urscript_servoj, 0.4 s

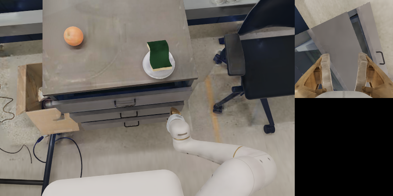R joints -39 46 57 119 -110 34 -151, 455 -217 -368, 57 2 -82, -76 39 -52, 52. Camera 157 -63 929, 30 -3 -95, -9 -100 0
servoj([-0.6733, 0.8098, 0.9959, 2.0753, -1.9232, 0.5874, -2.6398])
rq_move(179)

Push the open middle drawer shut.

halt
